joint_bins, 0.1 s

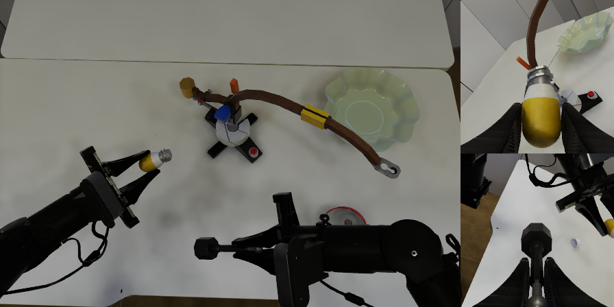R joints 25 75 -57 62 61 -114, 193 -27 302, 1 86 -51, 90 22 37, 9. L joints -7 75 -29 58 -43 -4, 325 142 245, 71 -67 -22, -65 -50 -58, 28. Camera 106 -16 863, 38 3 -93, 9 -100 0

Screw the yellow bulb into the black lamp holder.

128 128 128 128 128 128 0 127 125 132 134 122 124 61
